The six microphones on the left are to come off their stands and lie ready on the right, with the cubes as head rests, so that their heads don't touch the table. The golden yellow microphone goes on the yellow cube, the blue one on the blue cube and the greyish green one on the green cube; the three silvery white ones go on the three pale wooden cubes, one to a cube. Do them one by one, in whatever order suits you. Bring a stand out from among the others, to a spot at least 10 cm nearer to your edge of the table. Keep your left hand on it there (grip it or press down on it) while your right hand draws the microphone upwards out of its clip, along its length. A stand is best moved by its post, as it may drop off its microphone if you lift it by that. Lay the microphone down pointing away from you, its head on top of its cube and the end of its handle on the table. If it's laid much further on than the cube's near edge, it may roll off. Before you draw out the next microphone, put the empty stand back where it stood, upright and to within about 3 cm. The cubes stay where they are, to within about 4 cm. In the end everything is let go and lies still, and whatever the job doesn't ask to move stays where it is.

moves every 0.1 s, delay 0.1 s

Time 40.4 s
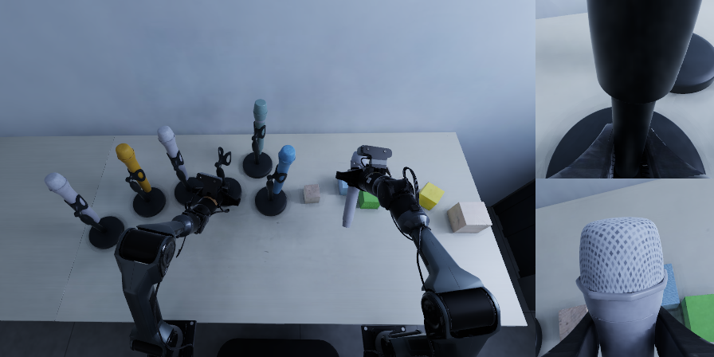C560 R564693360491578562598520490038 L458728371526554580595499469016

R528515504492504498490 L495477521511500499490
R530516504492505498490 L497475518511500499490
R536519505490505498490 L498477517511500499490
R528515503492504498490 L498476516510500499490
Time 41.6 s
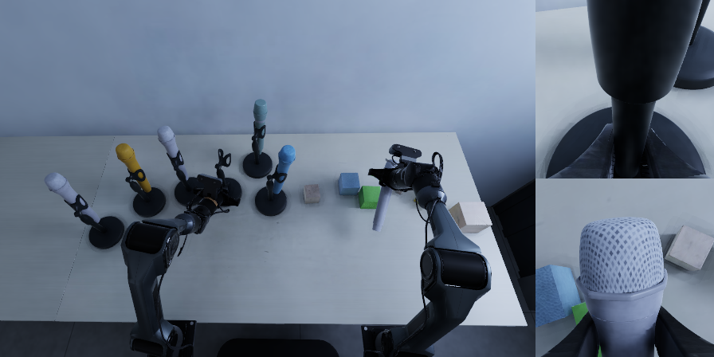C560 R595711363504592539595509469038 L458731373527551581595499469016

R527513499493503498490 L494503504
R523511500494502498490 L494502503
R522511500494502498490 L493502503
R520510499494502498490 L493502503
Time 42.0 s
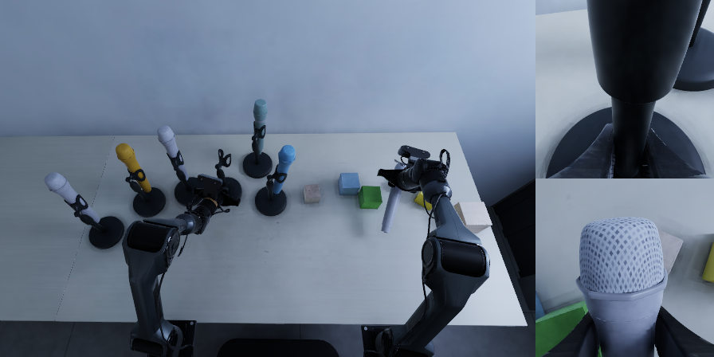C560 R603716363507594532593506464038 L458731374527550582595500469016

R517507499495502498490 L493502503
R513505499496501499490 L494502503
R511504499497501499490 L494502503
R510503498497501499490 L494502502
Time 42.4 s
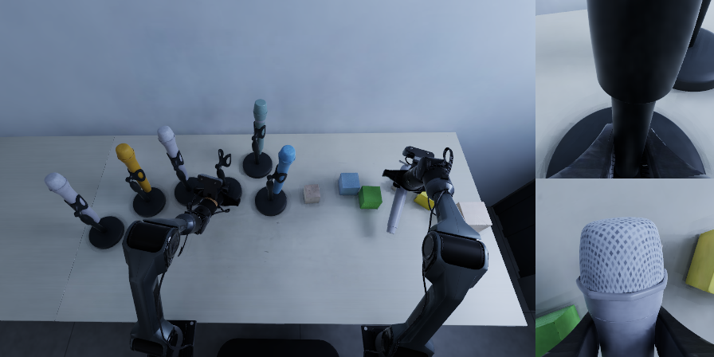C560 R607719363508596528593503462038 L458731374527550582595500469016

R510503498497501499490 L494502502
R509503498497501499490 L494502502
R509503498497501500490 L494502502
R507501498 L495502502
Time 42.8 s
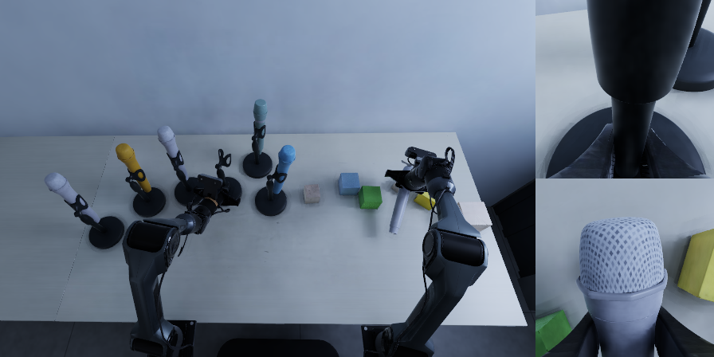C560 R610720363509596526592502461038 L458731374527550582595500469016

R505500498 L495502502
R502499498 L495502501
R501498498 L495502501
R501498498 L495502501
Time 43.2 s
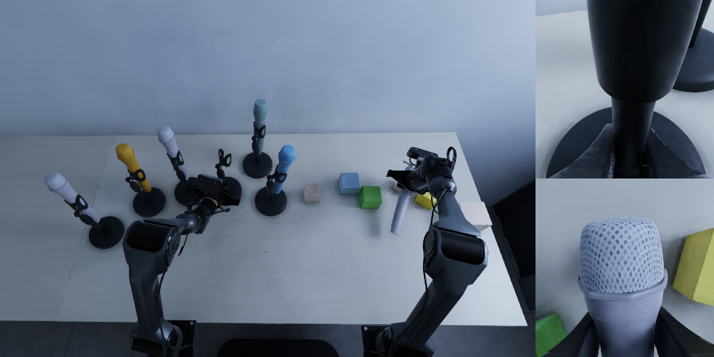C560 R611721363509596525592502461038 L458731374527550582595500468016

R500498498 L495502501
R501498498 L495502501
R501498498 L495502501
R501498498 L495502500
R501498498 L495502500
R501499497 L496502500
R500499498 L496502500
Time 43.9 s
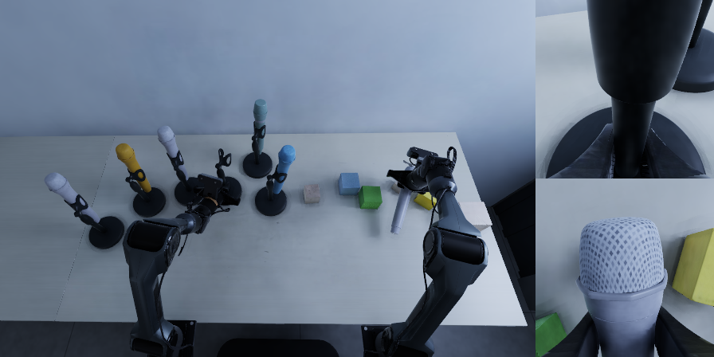C560 R611721363509596525592501461038 L458731374527550582595500469016

L496501500
L496502500
L496502499
L496502499
L496502499
L496502500
L496502499
L496502499
L496502499
L496501499
L496502499
L497502499
L497501499
L497501499
R498505499 L497501499498500500518
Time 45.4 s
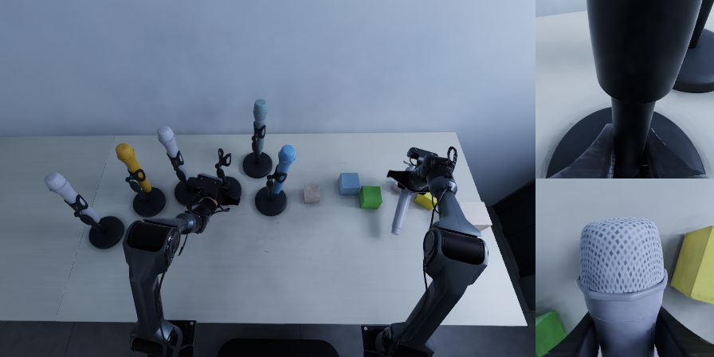C560 R611721363509597524592501461038 L458731374527550582595500469016

R496510498500499501490 L497501499499500500518
R495515497 L498500499499500500530
R494520497499499502490 L504491502503501499517
R494522498 L504486492504502499509
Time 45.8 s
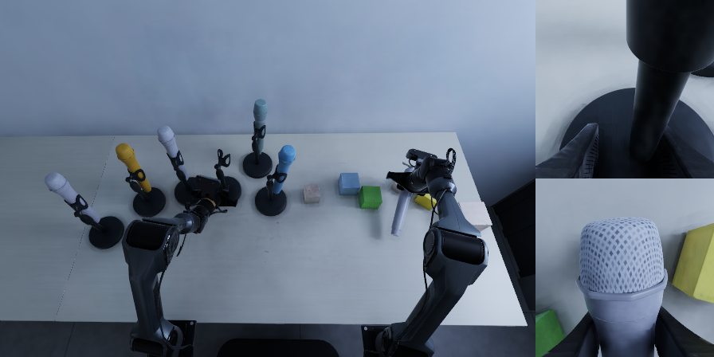C560 R610723362509597524592501462038 L455735373524555580596501471047

R495524498 L502482482504502499500
R496523498 L509480470504505499500
R496520498 L517478465505508499500
R497514499 L518477478507508499500
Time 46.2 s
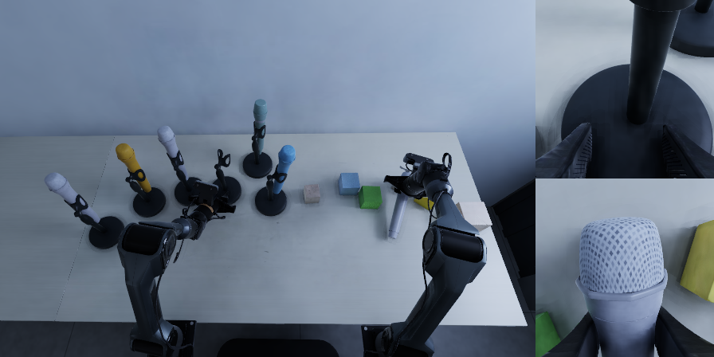C560 R610728362508597524592502462038 L453735364524558578596499471048

R497510499 L530476487508510498500
R497508499 L543477491508513498500
R497508499 L547478491508514498500
R497508499499499501514 L551479490507516498500
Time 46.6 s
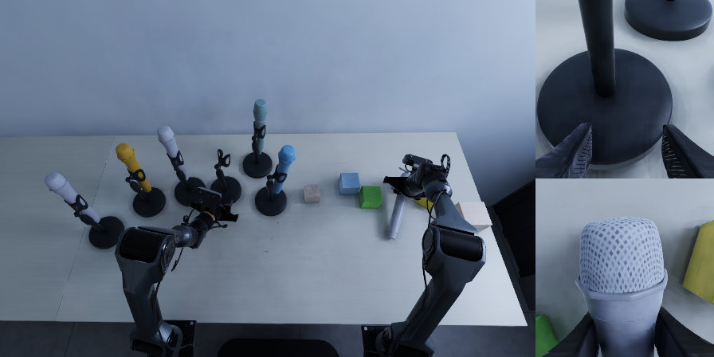C560 R610729362508597524592502462038 L461734359530558576593500463048

R497508498499499501507 L553480491507516497500
R497507499499499501505 L553480491507516497500
R497507499499500501505 L554480491507515496500
R497507498499500501507 L555479492507515496500
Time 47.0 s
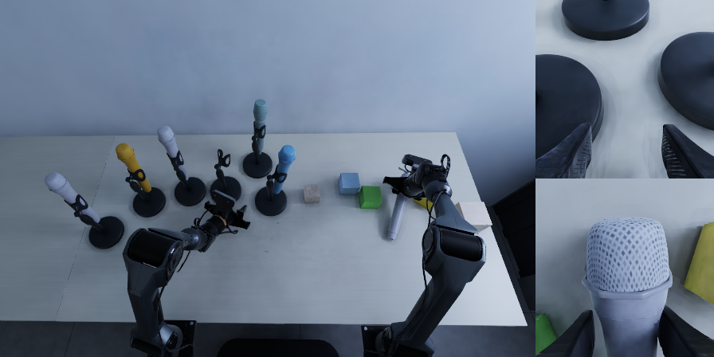C560 R610729362507597524593502463047 L473734354540558571587500450048

R498507498499500501505 L547479495507513496500
R497500497 L543480497507512496500
R497493495 L539483496506511496500
R496481491 L531484498505508496500
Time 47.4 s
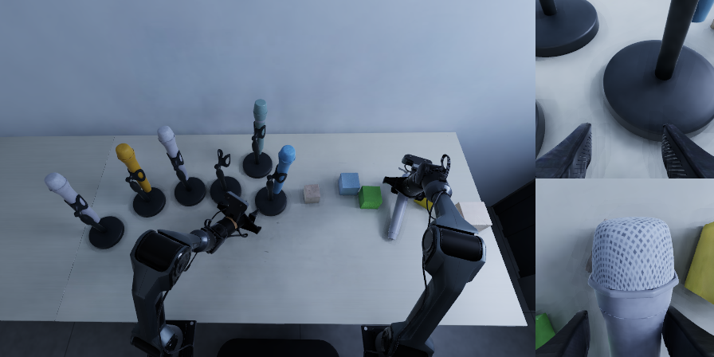C560 R610728361507597524593502463051 L484732351548556568581501442048

R496471489 L522485499504506497500
R496476491 L515485501504504497500
R496478492 L513485501505504497500
R496480493 L514484502505504496500
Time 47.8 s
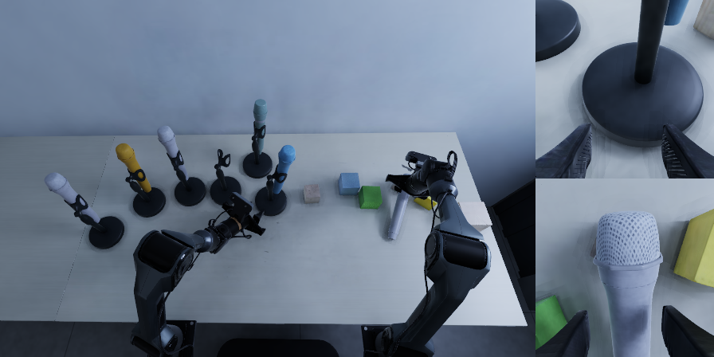C560 R609720359507597524593502463051 L486732350549557566580501440048

R496480493 L514484502505504496500
R496482494 L513484502505503496500
R497487495 L513484502505503496500
R497490496 L513484502505503496500
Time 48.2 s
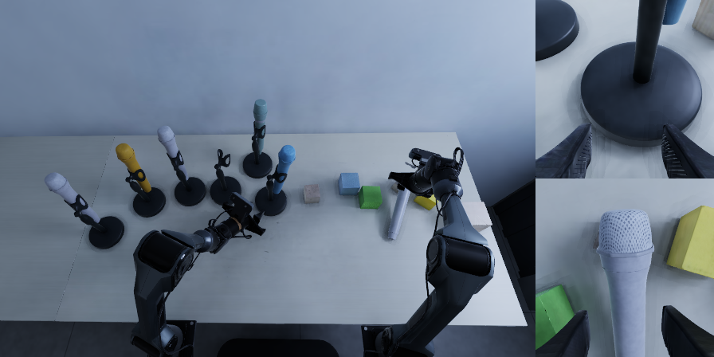C560 R609714357507597523593502463051 L486732350550557566580501439048

R497492496 L513484502505503496500
R497492497 L513484502505503496500
R497492497 L513484502505503496500
R497492497 L513484502505504496500
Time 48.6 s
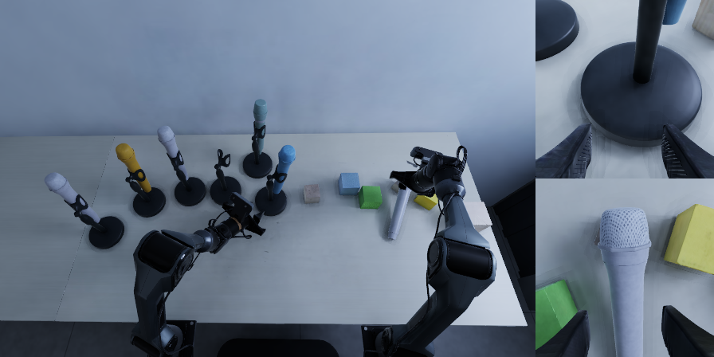C560 R608711356507597523593502463051 L486732350550557566580501439048

R497492497 L513484502505504496500
R497495498 L512485502505503496500
R497498499 L511485502505503497500
R497500499 L510485503505502497500
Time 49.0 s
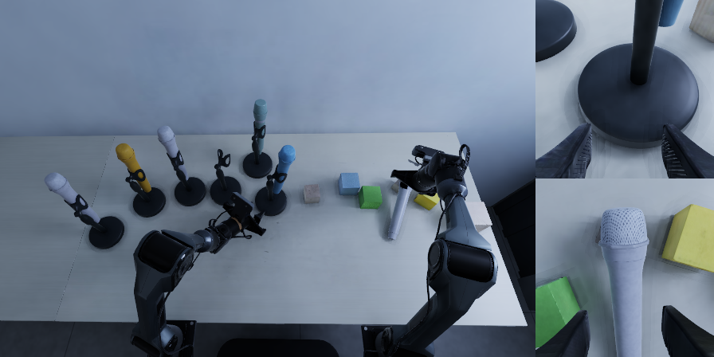C560 R608709356507597523593502463051 L487732350551556566579500439048

R497501499 L510486502505502497500
R497501499 L510486503505502497500
R497501499 L509486503505502497500
R497501499 L509486503505502497500
R497501499 L509486503505502497500
R497501499 L509486503505502497500
R498501499 L509486503505502497500
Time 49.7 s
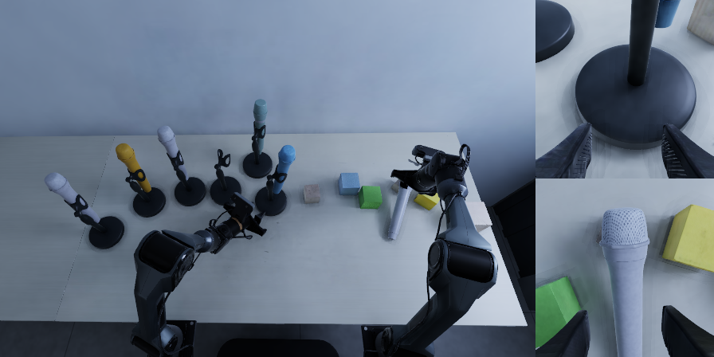C560 R608708356507597524593502463051 L487732350551556565579500439048

R499501499 L509486503505502497500
L507488503504502498500
L505490502503501498500
L502493502
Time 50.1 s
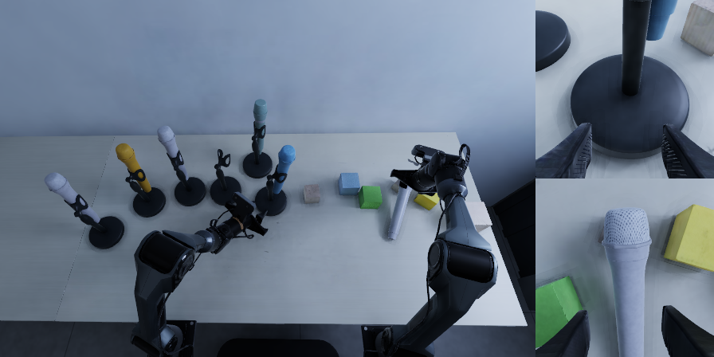C560 R608708356507597524593503463051 L489730350553553566578500438048

L502495501
L501496501
L501496500
L501496500
L501496500
L501496500
L501496500
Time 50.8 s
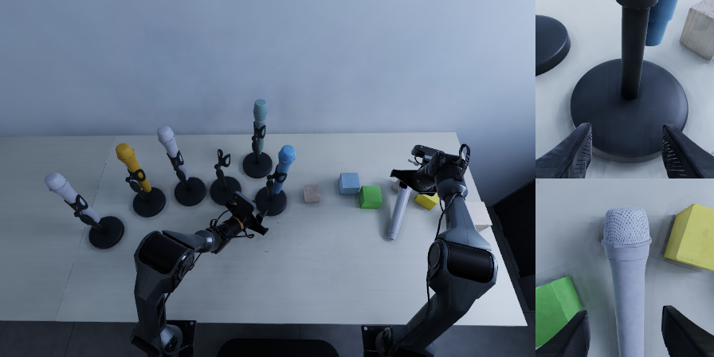C560 R608708356507597523593503463051 L489729351553552567578500438048

L501497500
hold
hold
hold
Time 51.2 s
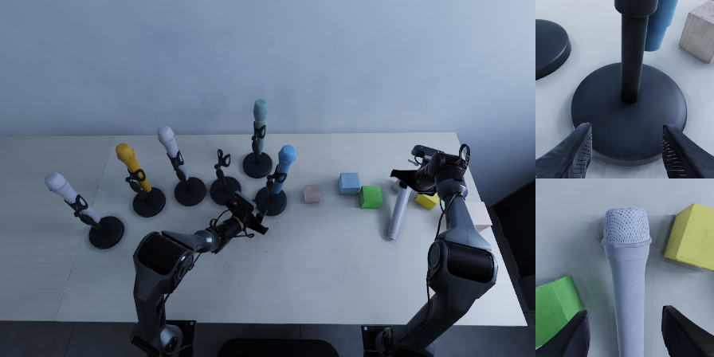C560 R608708356507597523593503463051 L489729351553552567578500437048

R490499498503499501510 L505503505
R481497496506497501510 L509505511
R469493496510495502506 L514508517
R462489498513494502500 L514513519498501501500
R467490499512495502500 L510515515497500502500
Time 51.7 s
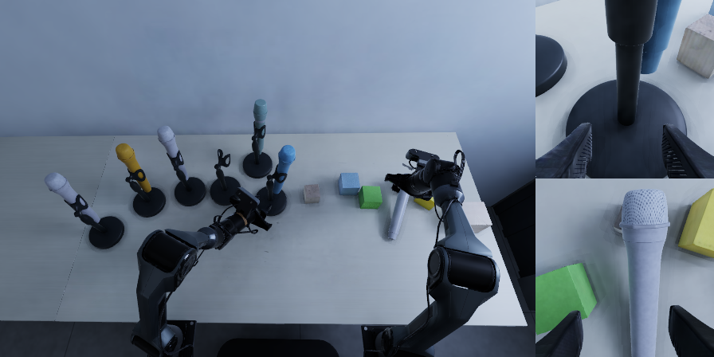C560 R599708353504596529594506467061 L494728356555549568577501436048

R466490499513494502500 L509514513497500502500
R464490497514494502500 L509513511497500502500
R459489496515493502500 L510512512497500501500
R471491499512495501500 L506511508497500501500
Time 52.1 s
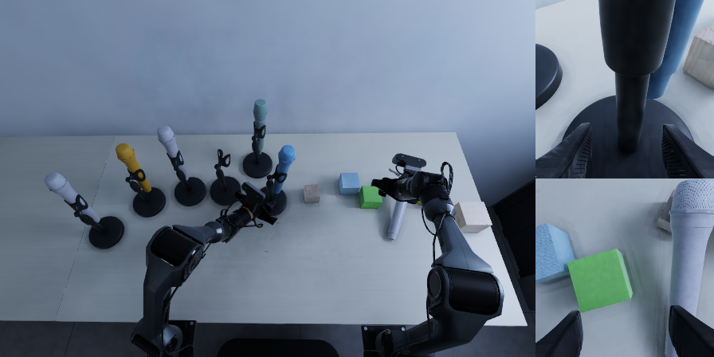C560 R587705351499591541596512475061 L498729361555549568577501437048

R471490499512495502500 L504511506497500501500
R468490497513495503500 L504511505497500502500
R461489495515494503500 L504511505497500502500
R471490499511495502500 L503510503497500502500
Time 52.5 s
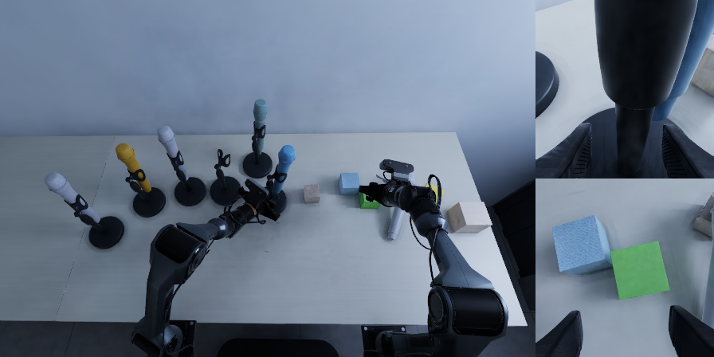C560 R576703348494586551597516483061 L500729363555550567577501436048

R471489499512495503500 L500510501497500501460
R468489496513495503500 L499510499497500501460
R462488494515494504500 L498510498497500501466
R458487493516493505500 L499500501500500500485
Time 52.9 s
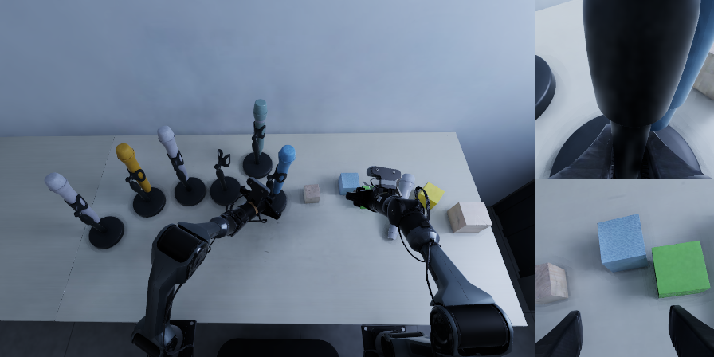C560 R565701346489579560598519493061 L501730363555550567577501436016

R459487493517493505500 L501491504502500499485
R462487494516493505500 L502485505503500499485
R462486493516493506500 L504473507505500497490
R461485492516491506500 L506461510507500496490
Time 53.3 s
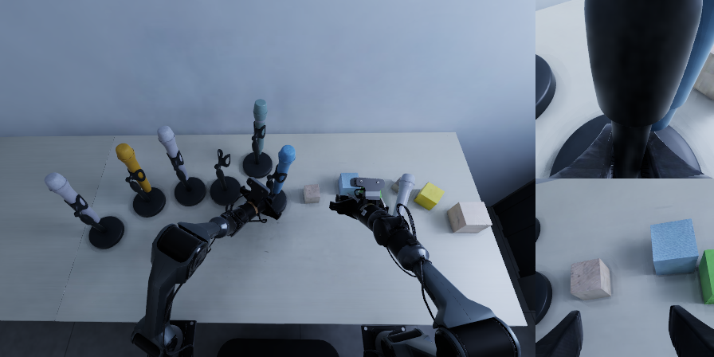C560 R552699343480569570597524505061 L500730363555550567577501436016

R465486493515492506500 L508456511509501495490
R465486493515492506500 L501452500509497494490
R465486492516491506500 L493450489508494493490
R468486493514492506500 L489455484507492494490
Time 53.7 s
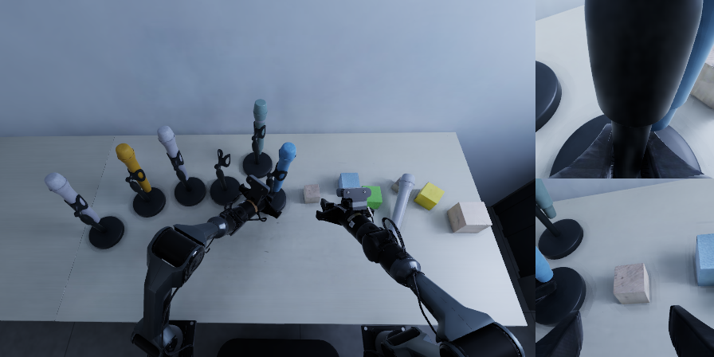C560 R540696340469557576595527518061 L499723362553549569579502438016

R469486493514492506500 L484467479506490495490
R470486493514492506500 L480476476506489495490
R469486491514491506500 L477480473506488495490
R477489495511493505500 L484479484507491495490
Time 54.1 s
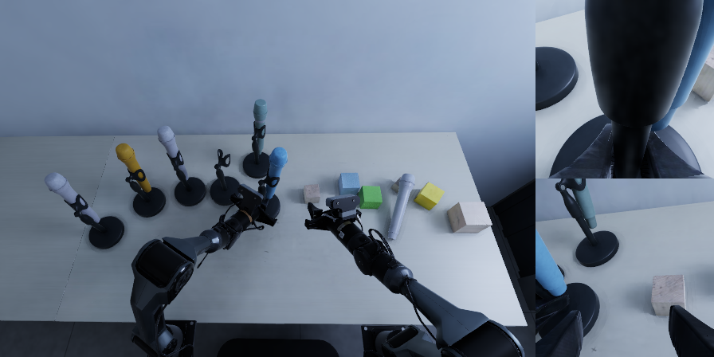C560 R530693337459545580591529530061 L492721351545550574585501447016

R477490494510493505500 L484479485508490495490
R474492493511492505500 L483480482508489495490
R469492490512491505500 L479482476507487495490
R477494493509493504500 L484483485507491496490
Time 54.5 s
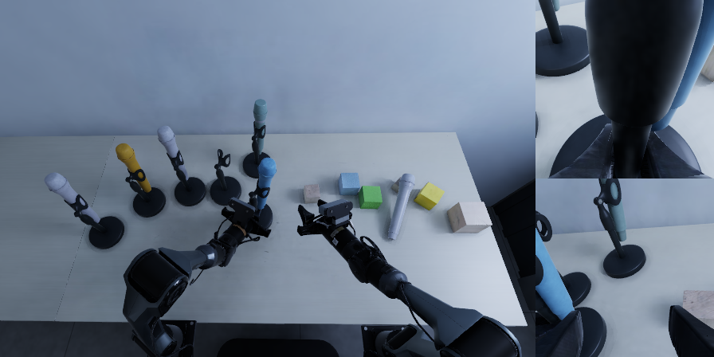C560 R523690334451534580587529540061 L485721342538550578590500456016

R474492491511492505500 L484489486507491496490
R468491488513490506500 L485494484507490496490
R471492489512490505500 L488493487507492496490
R469490488513489506500 L491498493505493496490
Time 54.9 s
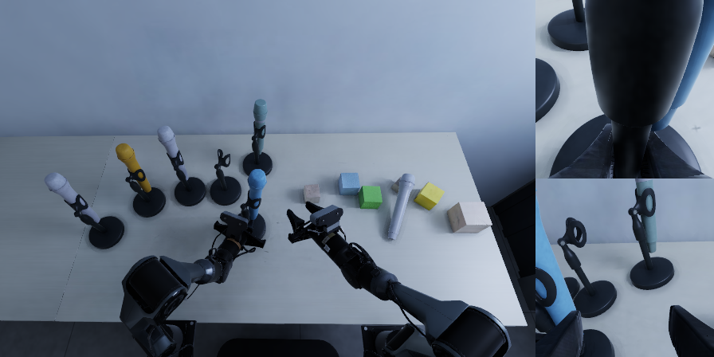C560 R514688331442523579581528551061 L480723335530550581594500465016

R468490487513489506500 L495502499504495496490
R470491487512490506500 L497503501504497496490
R473491487511491505500 L497505501503498498490
R478493489510492504500 L497504501502498498490
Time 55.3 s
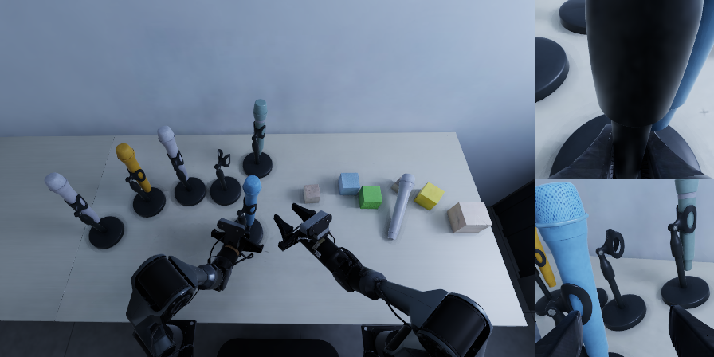C560 R505686328434511574574526562061 L478727333528551581595499468016

R480494490509493504500 L499503502503499499490
R482494492508494503500 L500501503503499499490
R487495494506496502500 L500497503504500498490
R490495496505496502500 L499500502502500499490
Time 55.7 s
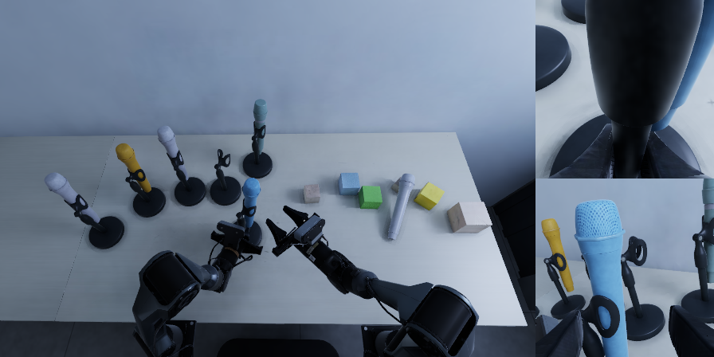C560 R501685325430504571570523568061 L477729333527551582595500469016

R490495497505497502500 L498502501
R490494497505496503500 L498505500500500500490
R489494497505496503500 L498507499
R489493497505496503500 L497510498498499500490
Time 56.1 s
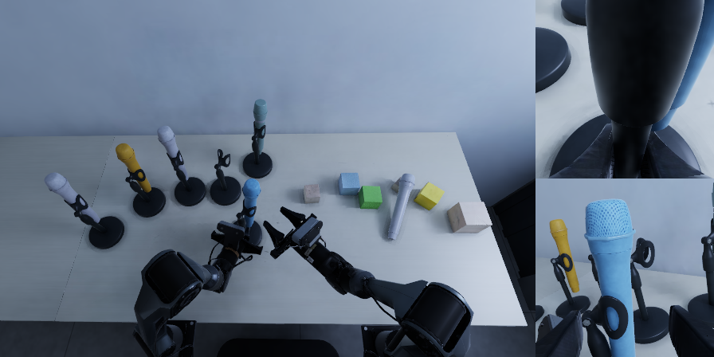C560 R499685324428502570568522570061 L478730333528550582595500468016

R490493497505497503500 L497510497
R492493498504498502500 L497510497
R494494499503498502500 L496510497
R495495500503499502500 L496510497
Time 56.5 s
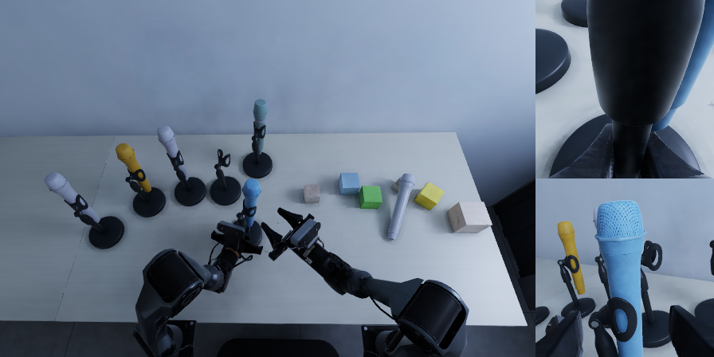C560 R498685324427500568567521571061 L478730333528549582595500468016

R495495501502499502500 L496510497
R495495501502499502500 L496510497
R496495501 L496510497
R496495501 L496510497
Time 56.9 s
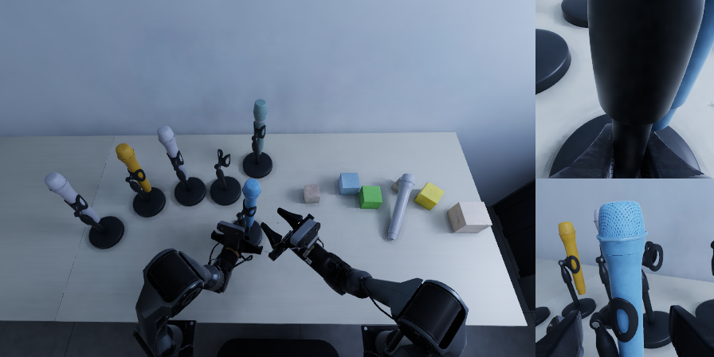C560 R498685324427500568567521571061 L478730333528549583595500468016

R496495501 L496509497497499501490
R496495501 L497509496497500501490
R496495501 L497509496497500501490
R496496501 L497509496497500501490
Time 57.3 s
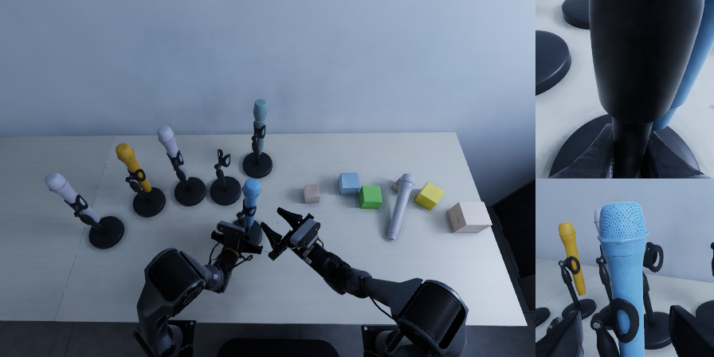C560 R497684324427499568567521572061 L478730334528548583595500468016

R497497500 L497509496496500501490
R498499499 L498509495496500501490
L498509495496500501490
L498509495496500501490
R493499507 L497509496496500501490
R487498514 L497509496496500501490
